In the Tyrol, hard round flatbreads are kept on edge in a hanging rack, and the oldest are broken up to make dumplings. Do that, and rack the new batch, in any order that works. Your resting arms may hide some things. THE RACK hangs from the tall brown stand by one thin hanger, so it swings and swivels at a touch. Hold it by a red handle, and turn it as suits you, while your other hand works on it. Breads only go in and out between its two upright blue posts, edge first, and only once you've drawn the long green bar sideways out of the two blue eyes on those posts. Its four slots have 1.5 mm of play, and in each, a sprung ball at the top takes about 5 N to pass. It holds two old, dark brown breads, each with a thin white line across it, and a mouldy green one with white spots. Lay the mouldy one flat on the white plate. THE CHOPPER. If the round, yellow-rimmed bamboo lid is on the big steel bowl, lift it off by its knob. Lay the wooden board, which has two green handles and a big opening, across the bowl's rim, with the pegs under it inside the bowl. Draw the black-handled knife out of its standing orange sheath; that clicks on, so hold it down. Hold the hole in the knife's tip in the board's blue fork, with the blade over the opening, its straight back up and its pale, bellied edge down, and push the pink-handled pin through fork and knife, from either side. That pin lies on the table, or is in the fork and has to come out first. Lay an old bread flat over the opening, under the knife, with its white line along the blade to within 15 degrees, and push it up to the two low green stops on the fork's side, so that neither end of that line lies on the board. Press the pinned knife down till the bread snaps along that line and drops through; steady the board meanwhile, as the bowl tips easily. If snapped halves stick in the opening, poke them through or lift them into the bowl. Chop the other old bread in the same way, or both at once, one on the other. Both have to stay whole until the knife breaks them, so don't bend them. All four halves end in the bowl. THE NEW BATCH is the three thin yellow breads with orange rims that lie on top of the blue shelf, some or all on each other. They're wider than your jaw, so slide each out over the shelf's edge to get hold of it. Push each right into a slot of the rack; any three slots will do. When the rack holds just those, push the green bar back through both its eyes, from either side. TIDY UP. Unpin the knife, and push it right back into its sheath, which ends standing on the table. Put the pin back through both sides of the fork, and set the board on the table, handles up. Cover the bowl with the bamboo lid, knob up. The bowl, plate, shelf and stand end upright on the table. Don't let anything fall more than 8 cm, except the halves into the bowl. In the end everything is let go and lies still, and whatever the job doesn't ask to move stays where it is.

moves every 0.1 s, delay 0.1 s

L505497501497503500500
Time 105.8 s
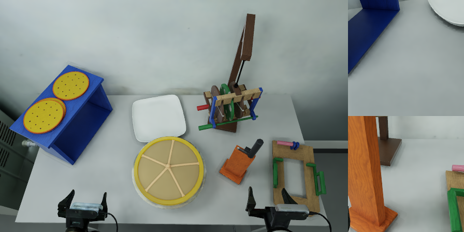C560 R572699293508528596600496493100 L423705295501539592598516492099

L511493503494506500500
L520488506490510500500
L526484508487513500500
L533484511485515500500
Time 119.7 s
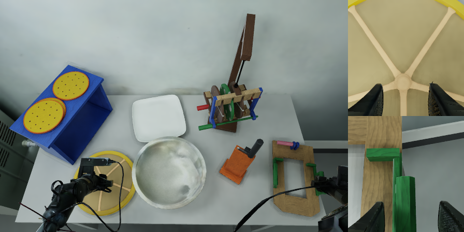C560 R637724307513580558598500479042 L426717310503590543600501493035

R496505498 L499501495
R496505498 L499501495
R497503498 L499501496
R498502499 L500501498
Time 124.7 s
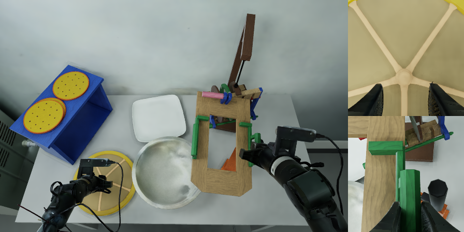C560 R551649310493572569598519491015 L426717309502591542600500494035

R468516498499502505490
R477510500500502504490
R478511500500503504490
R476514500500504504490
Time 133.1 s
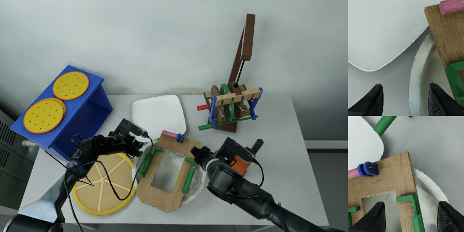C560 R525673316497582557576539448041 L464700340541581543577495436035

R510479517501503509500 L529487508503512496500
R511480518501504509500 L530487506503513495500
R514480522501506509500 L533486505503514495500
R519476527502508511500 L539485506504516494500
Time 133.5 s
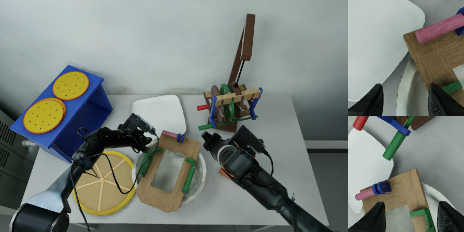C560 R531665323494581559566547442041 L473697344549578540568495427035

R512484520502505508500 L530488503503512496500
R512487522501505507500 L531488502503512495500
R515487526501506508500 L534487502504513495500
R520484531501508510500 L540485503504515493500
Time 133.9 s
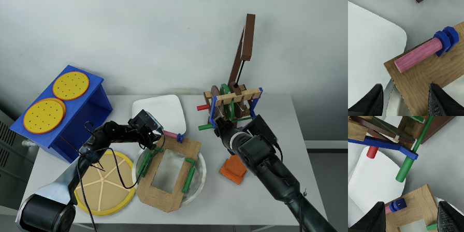C560 R539658330493579561554555436041 L483695346558574535556495417035

R513489522501505507500 L531487500503512495500
R514490523501505507500 L531488499503512494500
R518490527500507508500 L534488499504513494500
R524488532500509509500 L540487499505515493500
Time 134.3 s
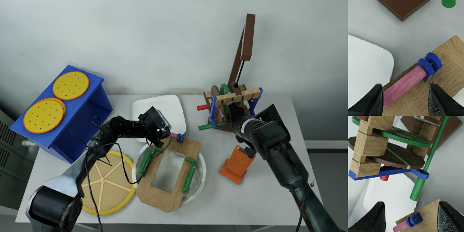C560 R545654337492577563544559433041 L491693348564570532548496412035

R516493523500506506500 L531488498504512495500
R517495522500505506500 L532489497503512494500
R521495525499506508500 L536489498504513493500
R527493530499508509500 L543488498505515492500
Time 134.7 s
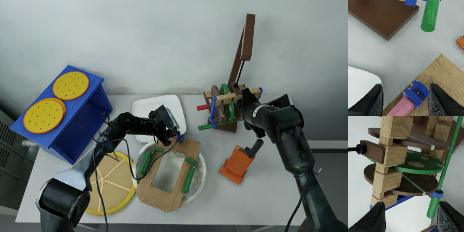C560 R554650346492576564531563429041 L502692349572565525535498406035

R519497522499505507500 L533489496504512494500
R519500522499504507500 L532491496503511494500
R523501525500504508500 L533493497503511494500
R529501530500505509500 L539494497504512493500
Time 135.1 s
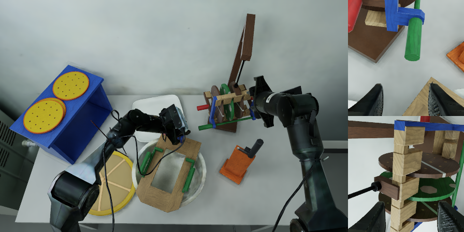C560 R561649352491576564521565427041 L510692349576561521527500404035

R520502522500503507500 L530494495503509495500
R519508521498501507500 L518493494501506496500
R522514522498500508500 L509491495500504497500
R528518526497500509500 L506490496500503497500
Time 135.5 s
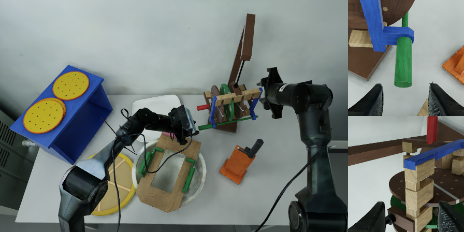C560 R570650358488576564512565425041 L516693349579559517520501402035

R526526526498498508500 L505490496501503497500
R521532524498496507500 L505491496500502498500
R518535523499495506500 L504492497
R511525518500496504500 L503494497
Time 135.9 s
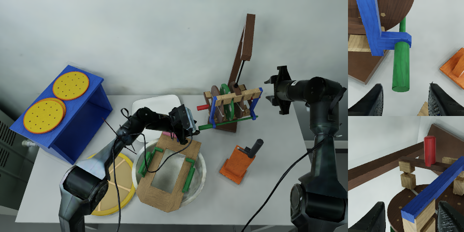C560 R578659365480577561509563423041 L517692348580558516519501402035

R507530517502495504500 L502497497
R504533516505493504500 L501499498
R504535516506492504500
R505532515506493503500
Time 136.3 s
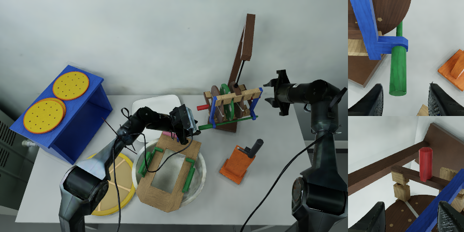C560 R580669369473575560512565425041 L517691348580558515518501402035

R503527513506495503500
R501522511505496502500
R501518510505497502500
R501516508504498502500
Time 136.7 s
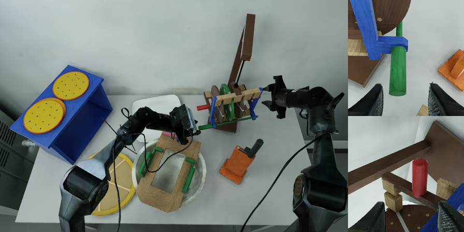C560 R580676371467572562515568429041 L518691348580558515518501402035

R502514507504499502500
R502513506503500501500
R503513506503500501500
R503513506503500501500
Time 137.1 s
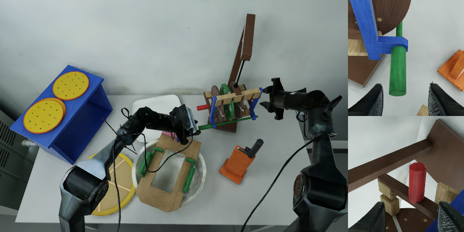C560 R579679372465570563516570431041 L518691348580558515518501402035

R503513506503500501500
R503510505
R503508504
R504505504
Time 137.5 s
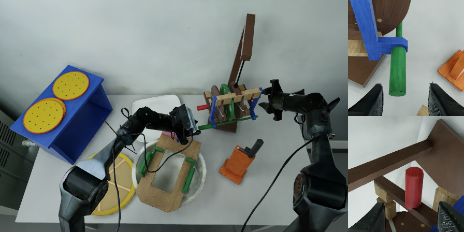C560 R579681373464568564517572432041 L517691348580558515518501402035

R504505503
R504505503
R504505503
R503504503
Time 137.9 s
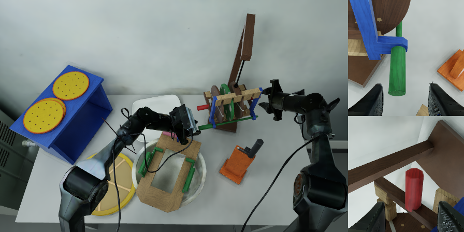C560 R580682373464568564516572433041 L517691348580558515518501402035

R502503502
hold
hold
hold
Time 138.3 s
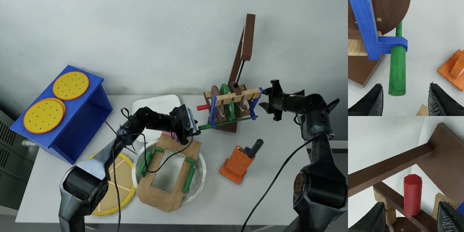C560 R580682374465568565515572433041 L517691348580558515518501402035

hold
R497506504
R494511508
R493512510
R492512510
R491509508
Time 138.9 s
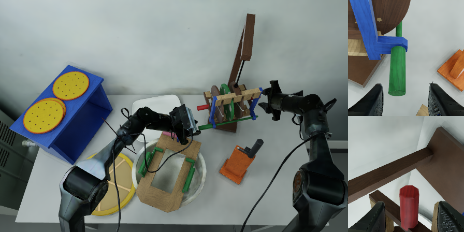C560 R580686376465568565514572432041 L517691348580558515518501402035

R492506507
R493503506
R493502506
R494502507
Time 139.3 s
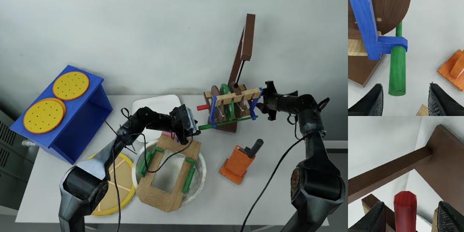C560 R578689378465568564515572432041 L517691348580558515518501402035

R493502508
R494500507
R495496505
R496494504
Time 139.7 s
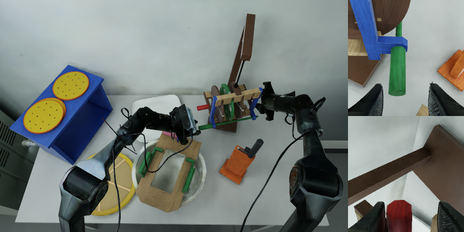C560 R577692379465569564515571431041 L517691348580558515518501402035

R497493503
R497493503
R497494503502499500460
R497495502501499500460
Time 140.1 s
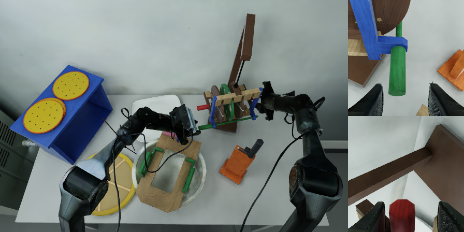C560 R577691380465568564515572432027 L517691348580558515518501402035

R498497501501499500473
R499499500500499500484
R499499500500499500484
R499499500500499500484
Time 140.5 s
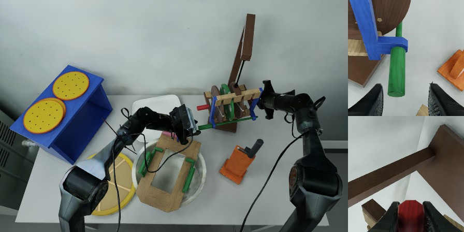C560 R577690380465568565515572433017 L517691348580558515518501402035

hold
hold
hold
hold
hold
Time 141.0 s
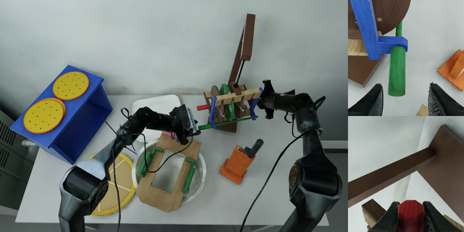C560 R577690380465568565515572433017 L517691348580558515518501402035

hold
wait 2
L506505504501500499500
L512509507501500498500
L514511508
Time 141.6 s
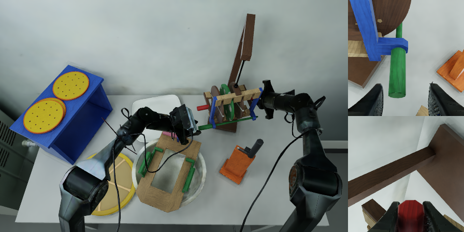C560 R577690380464568564515572432017 L519691348581557515518500402035

L513513509502501499500
L511512508
L510510508
L509509507
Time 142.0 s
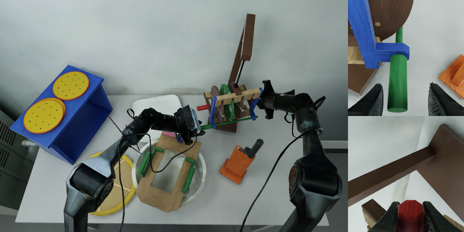C560 R577690380464568564515572432017 L522694349582556515518500402035

L508508506
L508508506
L509508505
L507508505
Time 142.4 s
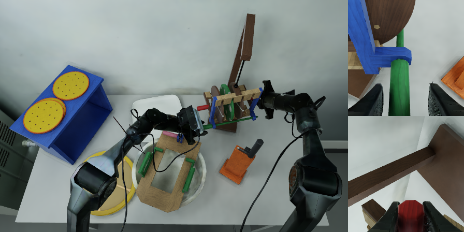C560 R577690380464568564515572432017 L525696350582556515517501401035

L505507504
L502505504
L501504504
L501503504
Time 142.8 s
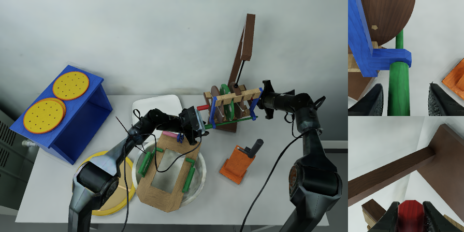C560 R577690380464568564515572432017 L526697350582556515517501401035

L501503504
L501503503
L500502502
hold
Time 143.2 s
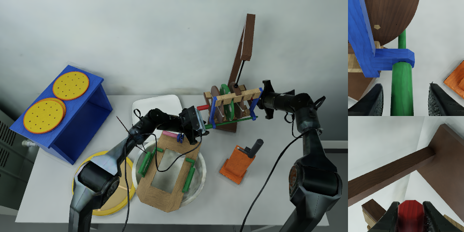C560 R577690380464568564515572432017 L526698351582556515517501402035

hold
hold
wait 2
L500501500500500499464
L500501500500500499464
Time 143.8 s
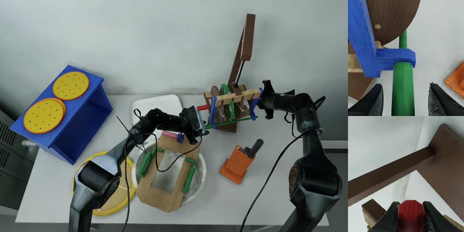C560 R577690380464568564515572432017 L526697351582556515517501402020

L500501500500500499480
L499502500499500500484
L499501499499500500484
L499501499499500500484
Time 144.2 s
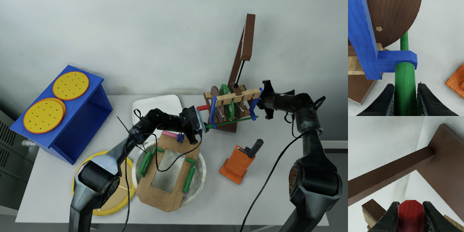C560 R577690380464568564515572432017 L526697351582555515517502401016

L491501498
L482501496
L469502493
L459502491501500502490
L466502493
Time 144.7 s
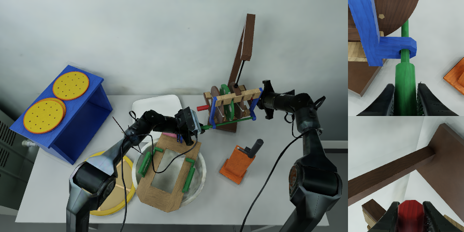C560 R577690380464568564515572432017 L519698349582555516519501402016

L465501492
L462500491
L461500491
L459499491
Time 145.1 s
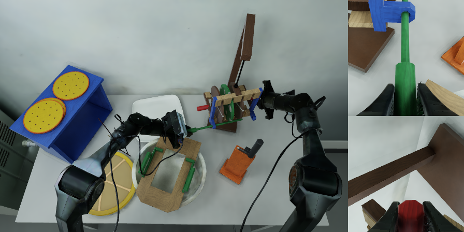C560 R577690380464568564515572432017 L507699347581556516519501402016

L458498491
L461497491
L461496491
L459496491
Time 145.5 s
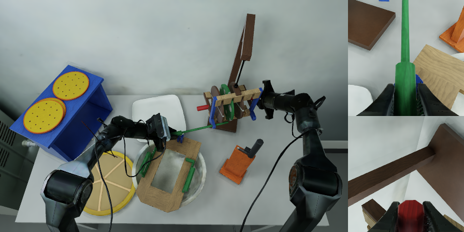C560 R577690380464568564515572432017 L494700345581556516519501402016

L462495491
L462491488
L462487485
L470487486
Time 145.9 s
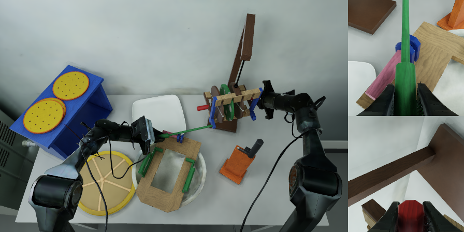C560 R577690380464568564515572432017 L481699343581556517519501402016

L491472477502500498490
L510458467503499498490
L525448459503498497490
L533446459503497497490
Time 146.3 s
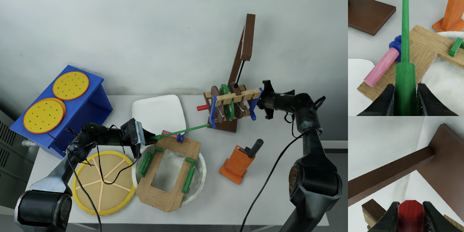C560 R577690380464568564515572432017 L481688335582553520522504402016

L536451459503496497490
L536454460502495496490
L537457459503495496490
L538459459503495496490
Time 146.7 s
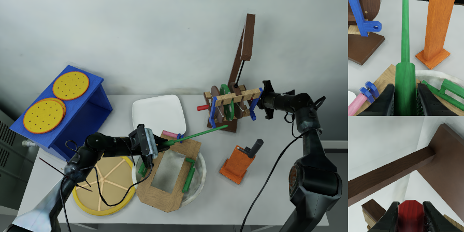C560 R577690380464568564515572432017 L494672321584549525526506404016

L534467464503495496490
L530474468503495496490
L527478472503496497490
L518485481502497498490
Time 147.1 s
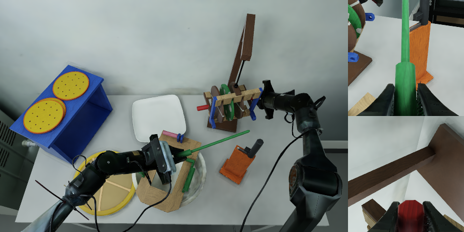C560 R577690380464568564515572432017 L505663309585545529529507405016

L519490481502497497490
L524491478504498496490
L529492473504498496490
L519494482503498497490
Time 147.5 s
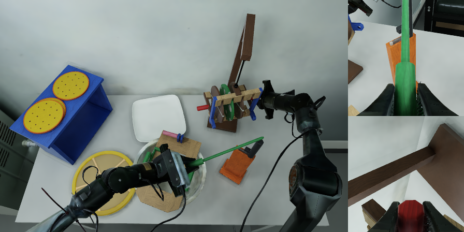C560 R577690380464568564515572432017 L514661299586542531530508405016

L519503486502498497490
L523513486502498497490
L529520483502498498490
L522517489
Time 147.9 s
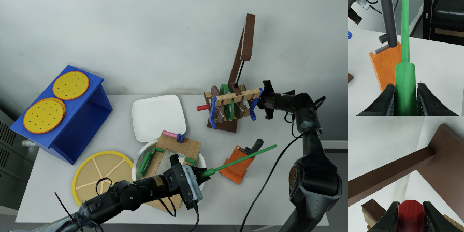C560 R577690380464568564515572432017 L521664294586539532532508405016

L520520493501497499490
L520525495500495498490
L524532494499495498490
L518525496499496498490
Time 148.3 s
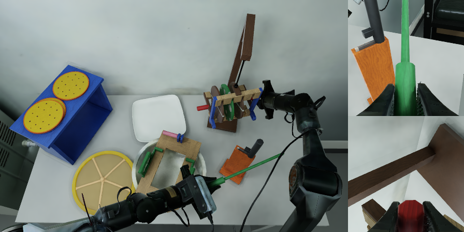C560 R577690380464568564515572432017 L527673291584540536536507407016

L517525496499496498490
L518528496500496499490
L521533496500494500490
L516525498500495500490
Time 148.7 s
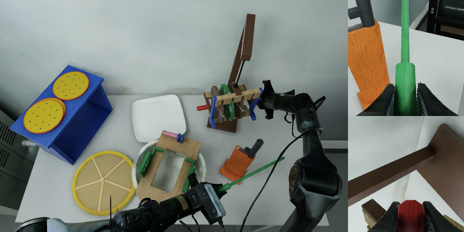C560 R577690380464568564515572432017 L533683289583541539541505409016

L515526499499495501490
L516528499499494501490
L520533498498493502490
L516522499499494501490
